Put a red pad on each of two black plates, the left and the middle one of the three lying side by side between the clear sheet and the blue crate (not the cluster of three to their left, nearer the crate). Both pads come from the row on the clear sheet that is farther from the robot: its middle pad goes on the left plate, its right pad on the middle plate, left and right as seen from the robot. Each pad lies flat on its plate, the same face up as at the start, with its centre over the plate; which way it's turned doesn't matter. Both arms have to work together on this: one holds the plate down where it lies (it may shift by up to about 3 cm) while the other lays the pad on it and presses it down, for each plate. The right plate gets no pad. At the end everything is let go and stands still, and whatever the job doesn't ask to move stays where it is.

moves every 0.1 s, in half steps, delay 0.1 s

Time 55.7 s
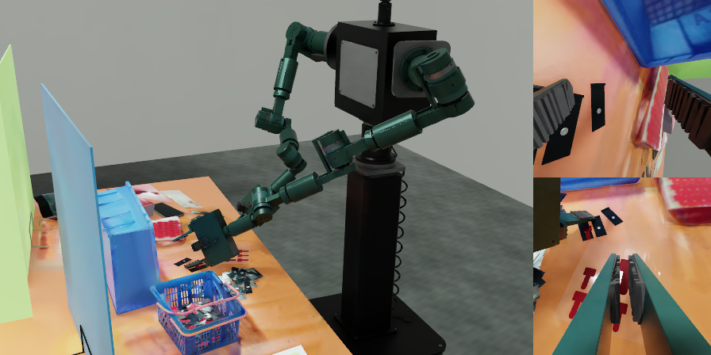C521 R474713698429567479473501596008e516646780 L438720675417551521457416534080e557639653

R482524479503478497500e473496509
R474532471505470498500e464492512
R469536467506464496500e455488513
R461534467504460495500e446486519
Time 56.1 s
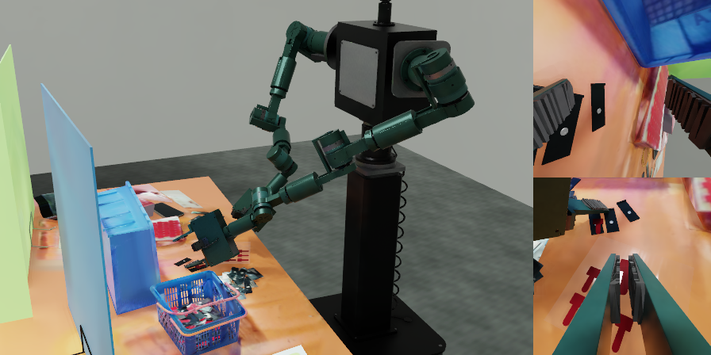C521 R471719693435570469455498589008e511645782 L438720675417551521457416534080e557639653

R453526470501462496500e443484522
R452514474498464499500e446482521
R449504477494468500500e447480523
R447496483493472502500e452480521
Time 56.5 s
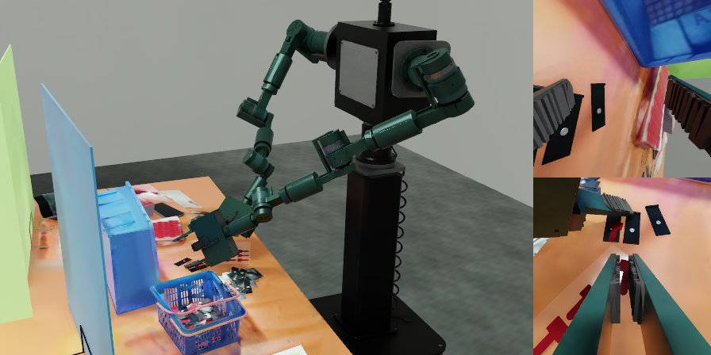C521 R462724686448571452431499573007e500641786 L438720675417551521457416534080e557639653

R454488485492478504500e462482516
R461486490492486504500e470484512
R477490494497492503500e483490506
R492496497e495498502
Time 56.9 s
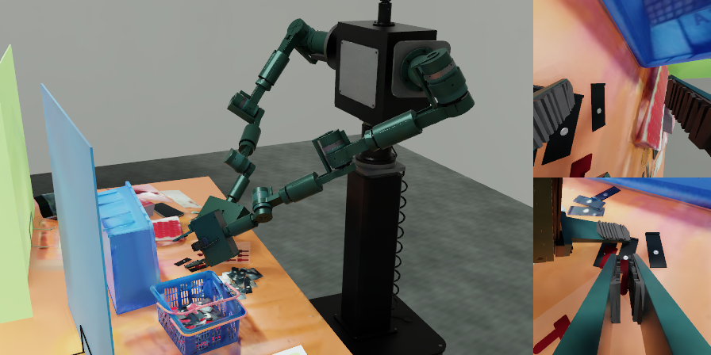C521 R453722683454567441421501562007e492638789 L438720675417551521457416534080e557639653

hold
hold
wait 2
R496504494
R491508488
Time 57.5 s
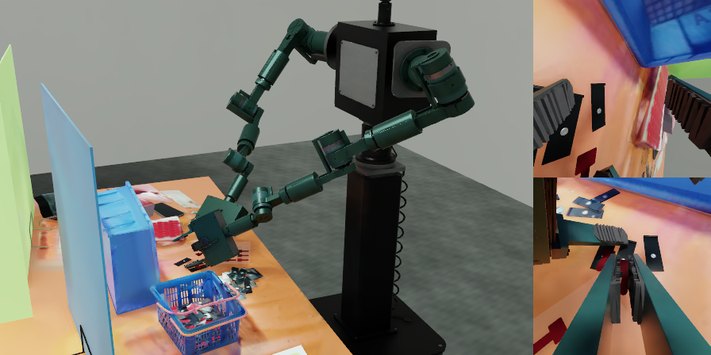C521 R452722683455567441421500561007e492637789 L438720675417551521457416534080e557639653

R490510486
R492510486
R493512489
R495514490
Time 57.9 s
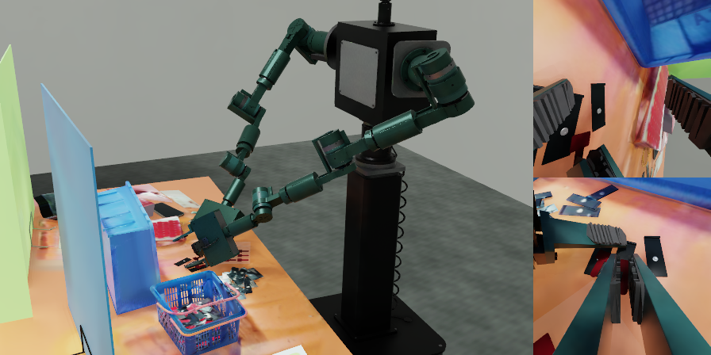C521 R450725681455567441421500561007e494636784 L438720675417551521457416534080e557639653

R498512493
R501508496
R501506498
R500506500
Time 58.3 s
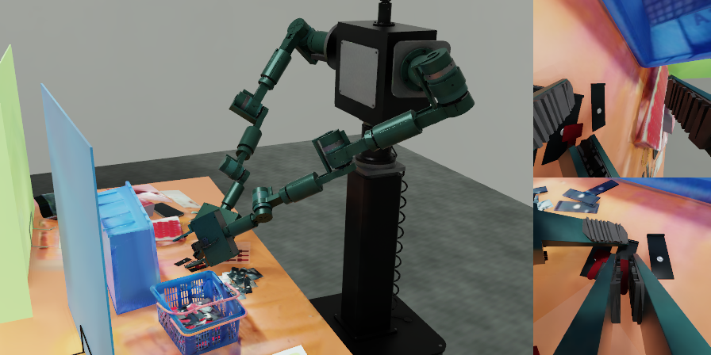C521 R450727680455567441421500561007e496634780 L438720675417551521457416534080e557639653

R502508501
R502508501
R500504500498500499505
R500502500500500500505
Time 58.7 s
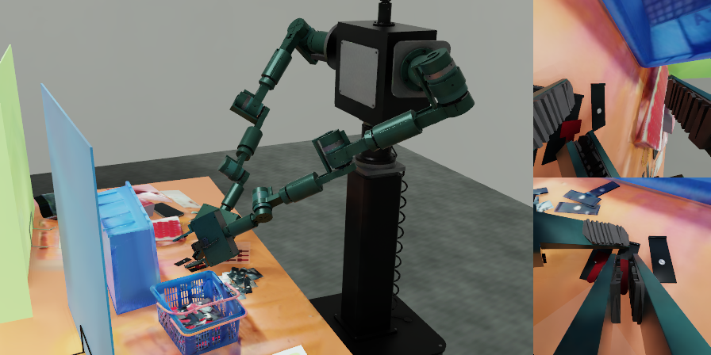C521 R449727679455566440420500561008e497634779 L438720675417551521457416534080e557639653

hold
hold
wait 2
R499494497
R496488494
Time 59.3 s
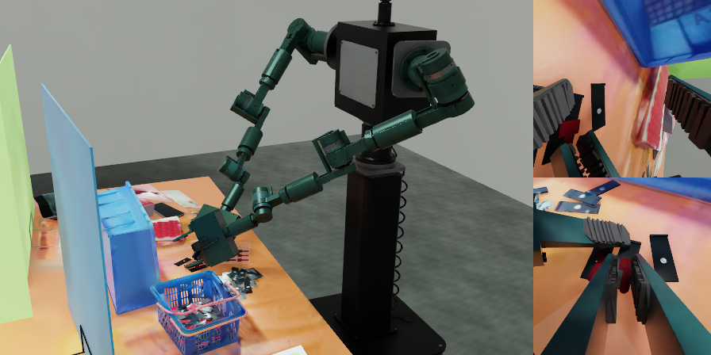C521 R450728679455567441421500561012e497634778 L438720675417551521457416534080e557639653

R495492496500500500487
R497496497498500499487
hold
hold
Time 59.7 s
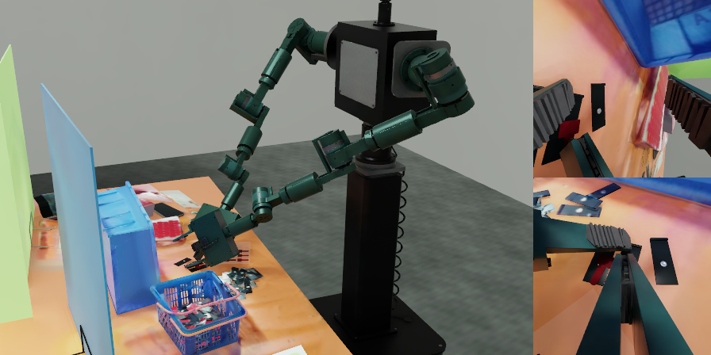C521 R449727679455567441421501561000e497634778 L438720675417551521457416534080e557639653

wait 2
R501506503
R503512503
R503512503
R505512504
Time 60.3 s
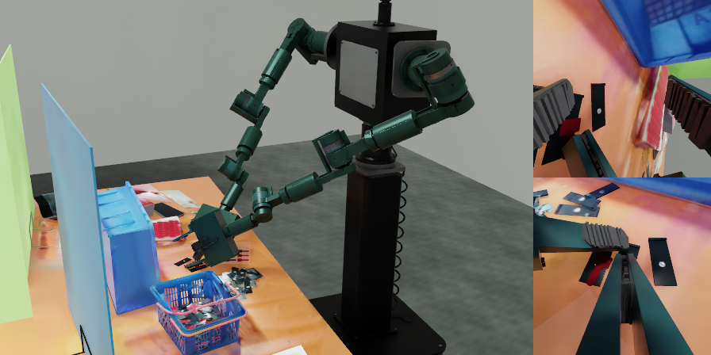C521 R449727679455566440420500560000e497633778 L438720675417551521457416534080e557639653

R503508503
R503504503
R502504505
R501506504
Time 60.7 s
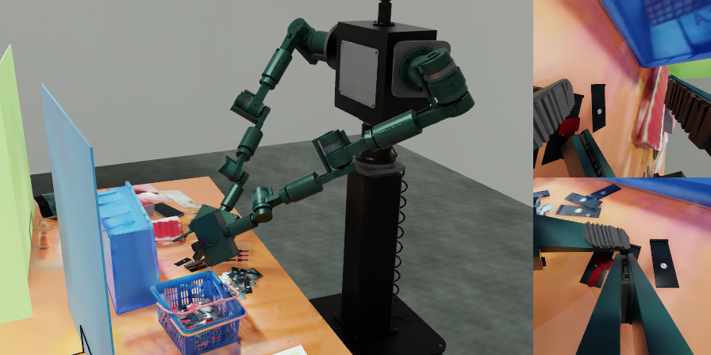C521 R449727678455565439420500560000e498633777 L438720675417551521457416535080e557639653

R498496499
R497484497
R501482503 L495492502
R502480507 L490482505
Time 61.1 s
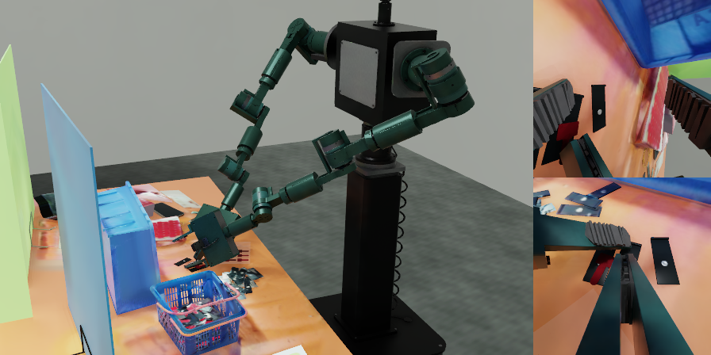C521 R449726678455566440421501561000e496634779 L438720675417551521457416535080e558639653

R503480510502500501520 L493478502
R504480512502500501520 L497478501
R507480511500500500540 L504482501
R509482512500500500540 L504480499
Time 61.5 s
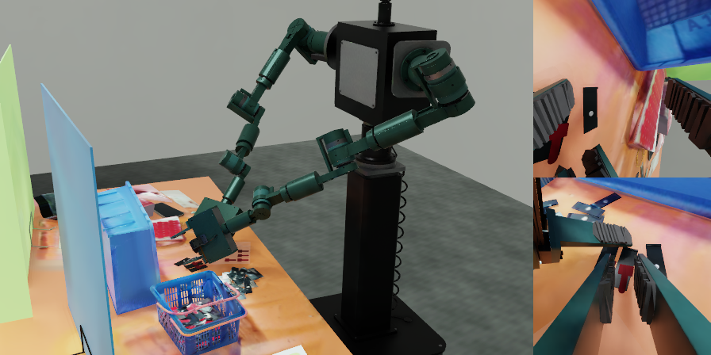C521 R450721680455566441420500561022e492635785 L437717675417551521456416532080e560640654

R508482514500500500540 L508480501
R508482514500500500540 L509482503
R508482514500500500529 L510486502
R508482514500500500518 L511486500
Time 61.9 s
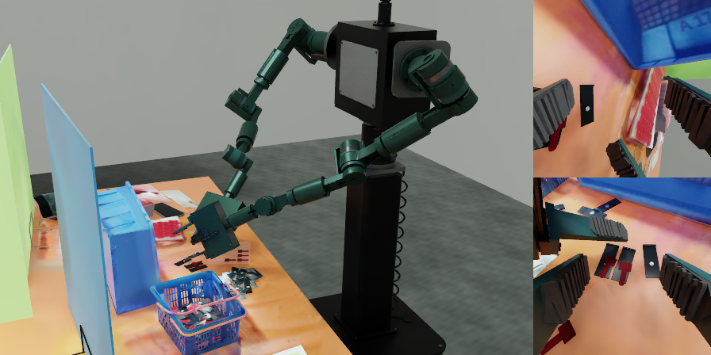C521 R452717682455566440420500561067e489636791 L438713675417552520456417534080e565645652

R504492508500500500506 L504490499
hold
hold
hold
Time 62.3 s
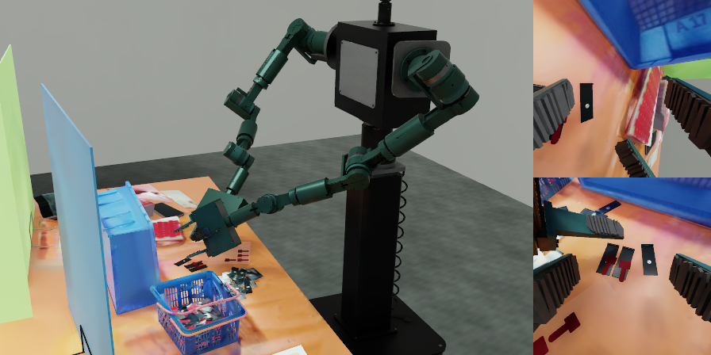C521 R453715684455566440420500560079e488637793 L439712674417552520456417534080e568647650

hold
hold
hold
hold
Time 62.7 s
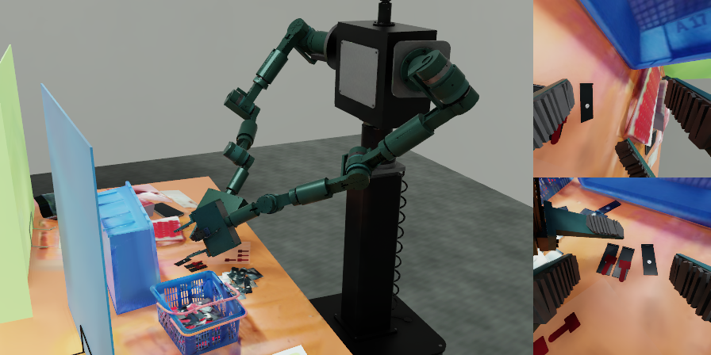C521 R453715684455566440420500560079e488637793 L439712674417552520456417534080e568647650

hold
hold
hold
hold
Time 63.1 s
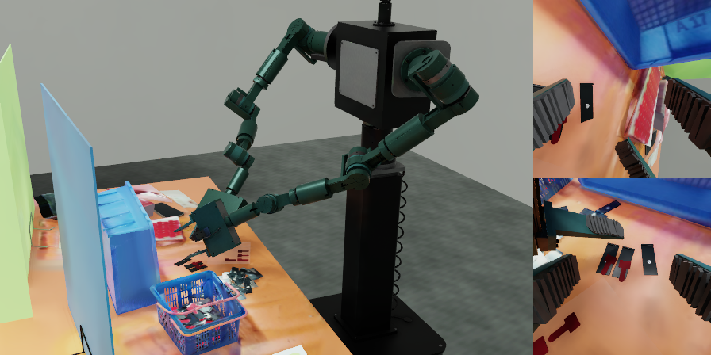C521 R453715684455566440420500560079e488637793 L439712674417552520456417534080e568647650

hold
hold
hold
hold
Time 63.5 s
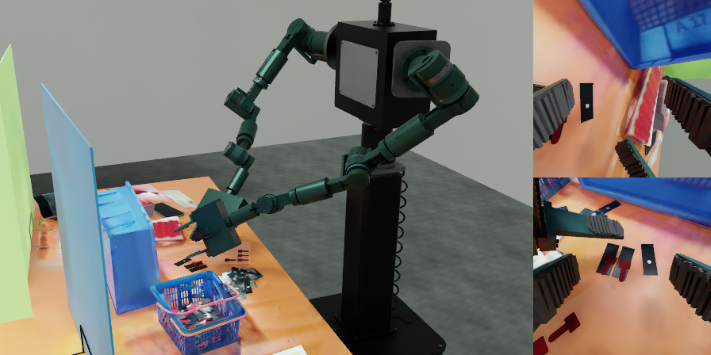C521 R453715684455566440420500560079e488637793 L439712674417552520456417534080e568647650

done
